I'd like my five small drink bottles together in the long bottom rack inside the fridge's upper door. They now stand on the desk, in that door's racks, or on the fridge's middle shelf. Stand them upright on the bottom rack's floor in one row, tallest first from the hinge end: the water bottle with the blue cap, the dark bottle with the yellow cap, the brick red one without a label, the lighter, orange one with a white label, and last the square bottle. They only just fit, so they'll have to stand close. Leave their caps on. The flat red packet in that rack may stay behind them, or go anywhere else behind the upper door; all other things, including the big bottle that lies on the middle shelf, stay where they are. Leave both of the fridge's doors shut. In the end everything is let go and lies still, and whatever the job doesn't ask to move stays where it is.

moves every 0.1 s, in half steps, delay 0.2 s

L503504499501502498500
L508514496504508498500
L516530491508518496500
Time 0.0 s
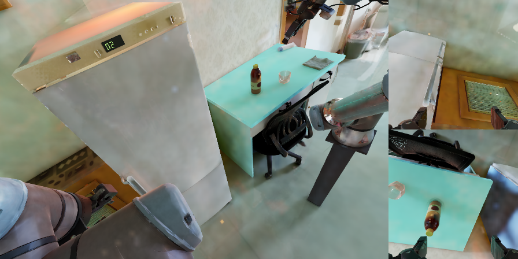C543 R586599477464588532431499427087 L409598295464587534431500427087

L525544488515528493500
L535556485521540495500
L546560483528548498500
L551558482535556502500
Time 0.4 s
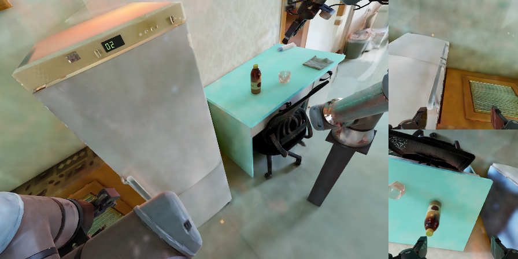C543 R586599477464588532431499427087 L411602294469586540426504433087

L557552481539558510500
L559542478544560518500
L559532478543556525500
L556522478541550528500
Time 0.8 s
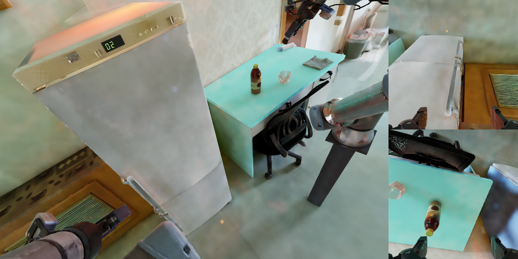C543 R586599477464588532431499427087 L417609291480579558412512453087

L550514481536540529500
L537508484527530524500
L525504488518520517500
L515502493510512510500
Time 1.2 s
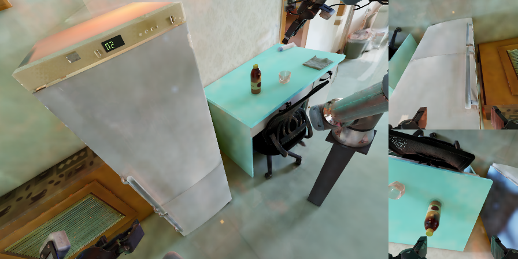C543 R586599477464588532431499427087 L424612289485566573404507474087

L508500496507506505500
L504500498
hold
L509512494502502501500
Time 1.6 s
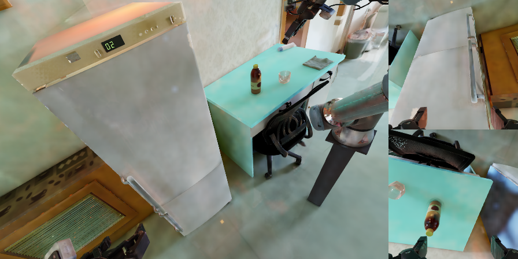C543 R586599477464588532431499427087 L425612288486562577402505479087

L532538481508508503500
L560570466513516506500
L587594455520522509500
L598602453524524511500
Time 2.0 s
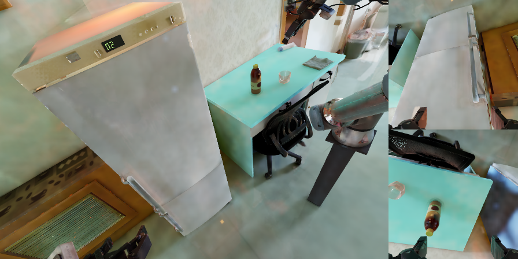C543 R586599477464588532431499427087 L428615287487560579402504481087

L588588461524522511500
L563562473518514510500
L537538484511508505500
L520520492505504503500
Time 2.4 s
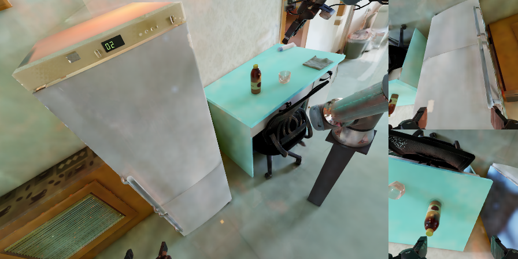C543 R586599477464588532431499427087 L437625282492553584401501490087

L509510497
L503504499
hold
hold
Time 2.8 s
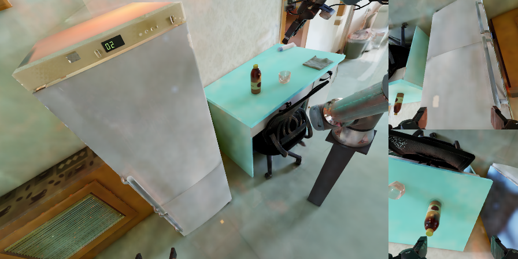C543 R586599477464588532431499427087 L441628280493550586400499493087

hold
R497500501
R488502499498498499500
R474504499498496496500
R455506498496494495500
R433508498497490493500
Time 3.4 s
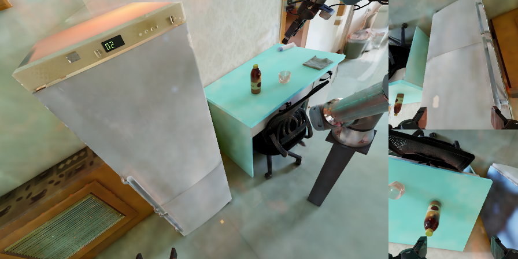C543 R585600477464588531432498427087 L441629280493550586400499493087

R411510495496488492500
R386514490497486491500
R361518480498484489500
R336524467501484488500
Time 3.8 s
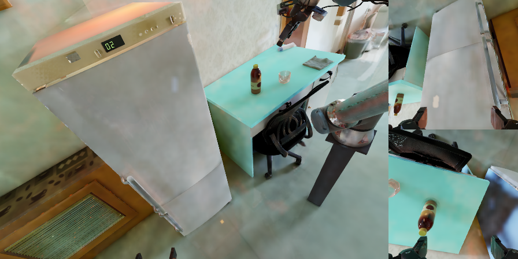C543 R577601476466590528435499424087 L441628280493550586400500493087

R311528450503482488500
R290534428505482489500
R272538401508482491500
R260544372509480494500
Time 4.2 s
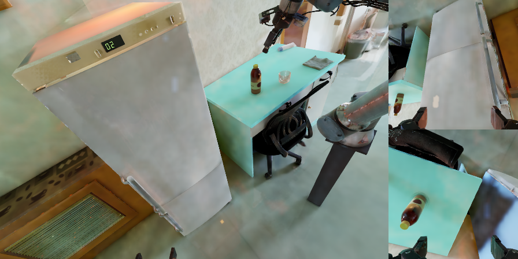C543 R560604473468591526440502420087 L441629280494550586400500493087

R313534391508486496500
R310538367510486500500
R309540340512486501500
R349532367509488501500
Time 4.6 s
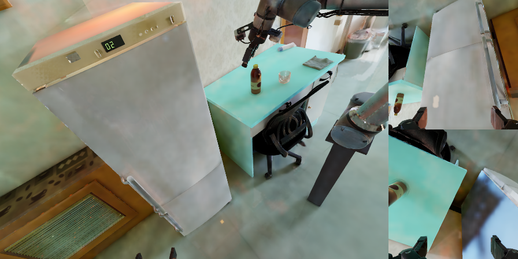C543 R533608461469591526446506416087 L441628280494550586400500493087

R340538334509486504500
R340542305510486507500
R375534339508488506500
R372540308509488508500
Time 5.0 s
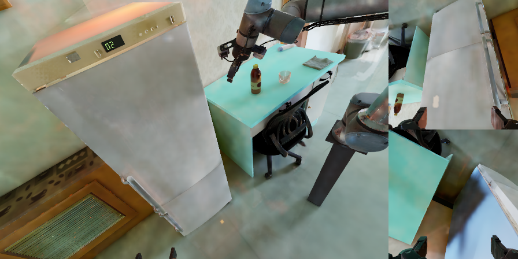C543 R513613443467590528451509413087 L441628280494550586400500493087

R380544286509488511500
R384548260508486513500
R412538306506490512500
R426538304506490512500
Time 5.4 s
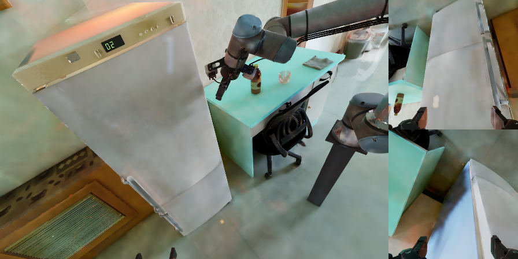C543 R497618421463588530455511411087 L441629280494550586400500493087

R439536313505490511500
R450534318504490512500
R460530336502492511500
R472522374502494508500
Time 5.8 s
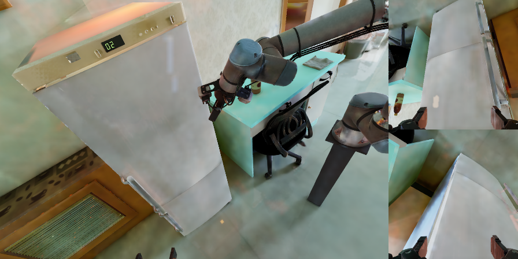C543 R487623396458585530459512410087 L441629280494550586400500493087

R483514415501496506500
R490508452
R495504475
R496500488
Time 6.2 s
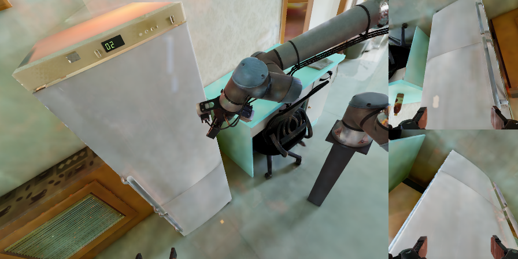C543 R483626379454584530461511409087 L441629280494550586400500493087

R499500494
R498498499
hold
R484498499501498503500
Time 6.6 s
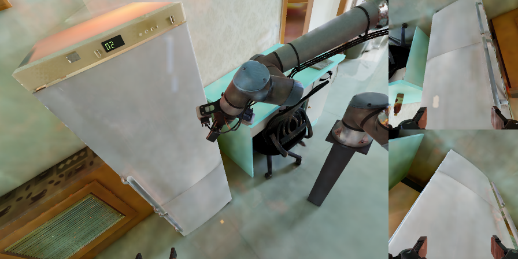C543 R483627377453583530461511408087 L441629280494550586400500493087

R446500487500496507500
R388504472500492514500
R325512450501486523500
R267526430500480532500
R304524438501484527500
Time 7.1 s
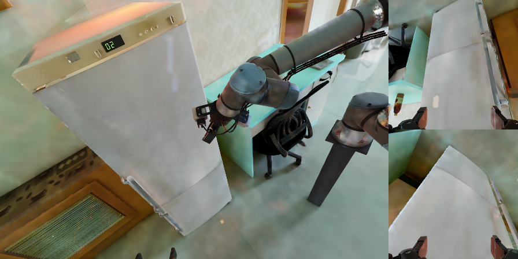C543 R477626376450582529462510408087 L441629280494550586400500493087

R277542425500480532500
R262560412502478536500
R310554427501482530500
R296572416502480533500
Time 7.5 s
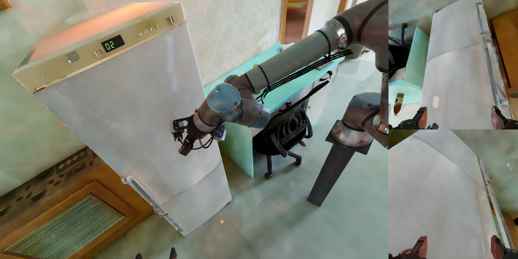C543 R451629368439575525468506405087 L441629280494550586400500493087

R300590409502480536500
R301606402503478538500
R317614403503478538500
R350610414502482536500
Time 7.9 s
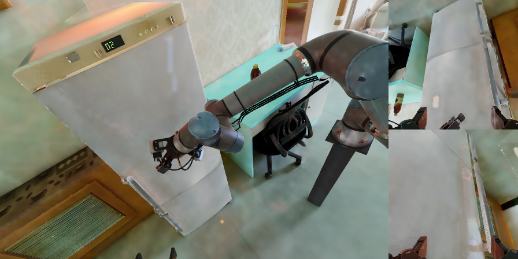C543 R425638358427565520476502403087 L441629280494550586400500493087

R393588434502486528500
R435562457502490518500
R464538475500494510500
R482520488
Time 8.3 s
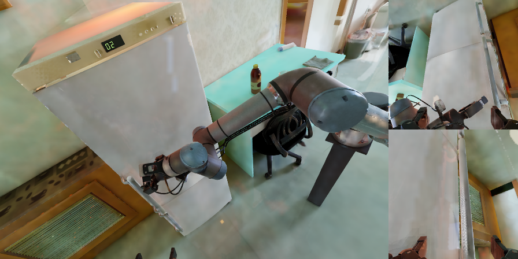C543 R406650347416553514483500401087 L441629280494550586400500493087

R492510494
R497506498
hold
hold
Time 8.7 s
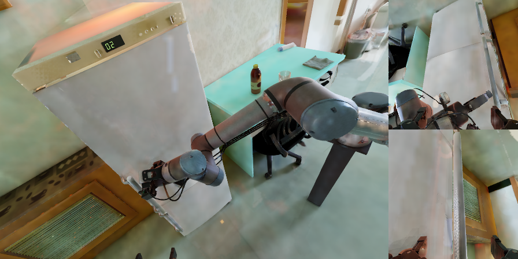C543 R403653345415550513485500401087 L441629280494550586400500493087

hold
hold
hold
R493508500500500500483
R485516497500500500483
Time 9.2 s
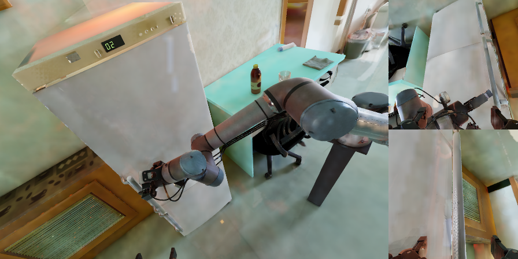C543 R402654344414550513485500401087 L441629280494550586400500493087

R481520496500500500483
R474522499
R468524500500500500474
R463524504500500500480
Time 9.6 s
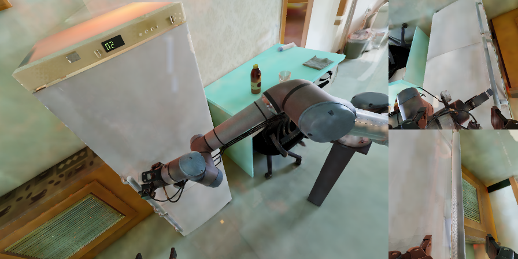C543 R401655344414550513485500401070 L441629280494550586400500493087

R463524504500502500480
R462524506500502500466
R461524507500502500478
R460524509500500500486
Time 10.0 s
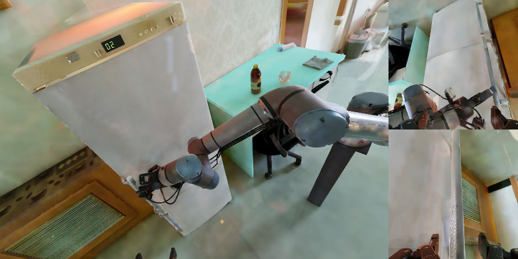C543 R397658344414550513485500401050 L441629280494550586400500493087

R465520508500500500480
R472516505500500500490
R481512504500500500488
R489508502501500498488
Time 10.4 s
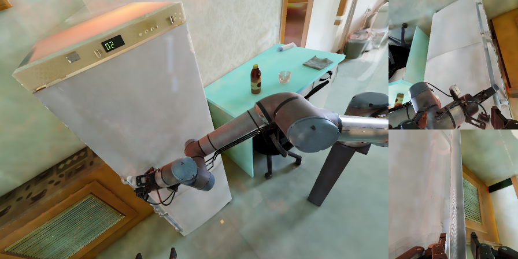C543 R392661345414550513485500401036 L441629280494550586400500493087

R493504503501500498492
R496502502500500500494
hold
hold
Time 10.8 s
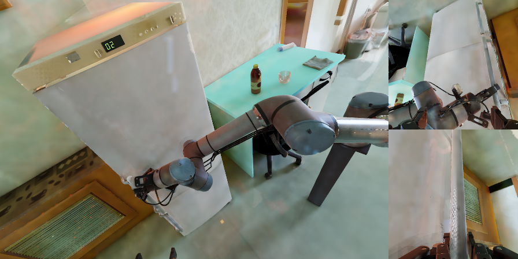C543 R391662346415550513485500401025 L441629280494550586400500493087

hold
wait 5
R501500498500500500476
R502500497500500500476
R503500495500500500476
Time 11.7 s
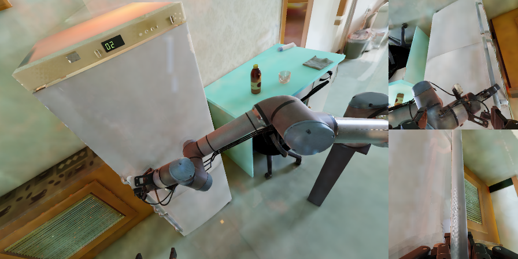C543 R391662346414550513485500401024 L441629280494550586400500493087

R505500493
R507500490500498500490
R510500485
R516500480501494498490
R521500473501492498490
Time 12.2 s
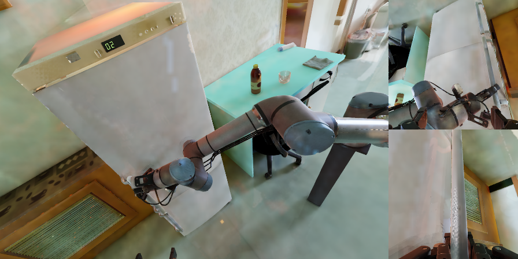C543 R391662345414550513485500401024 L441629280494550586400500493087

R528500466501488498490
R530500463501488498490
R530500463500488500490
R530500463500488500490
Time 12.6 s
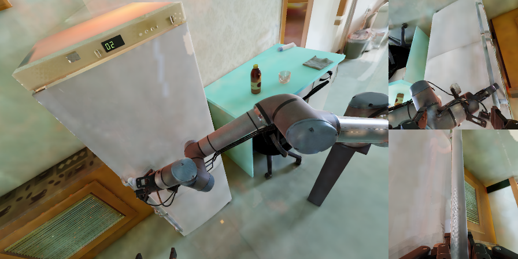C543 R393662343414550511488500401024 L441629280494550586400500493087

R533500462500488500490
R534500461500488500490
R532500464500488500490
R535500463498488499490
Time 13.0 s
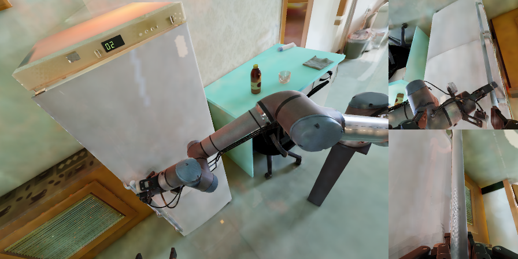C543 R396662339413550506493500400024 L441629280494550586400500493087

R535500463499488497490
R536500462499486497490
R536500462501488498490
R538500463500486500490
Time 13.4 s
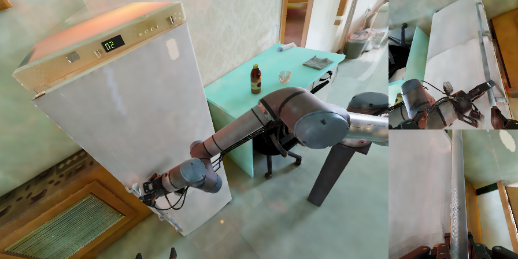C543 R400662335413550502498500400024 L441629280494550586400500493087

R539500461500486500490
R540500462500486500490
R540500462500486500490
R540500462500486500514
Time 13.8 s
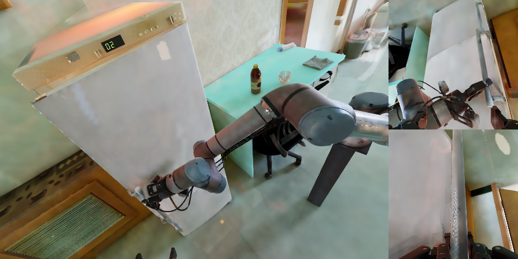C543 R404662331413550497503500400024 L441629280494550586400500493087

R542500463500486500509
R542500463500486500509
R542500463501486498509
R539500468500488500507
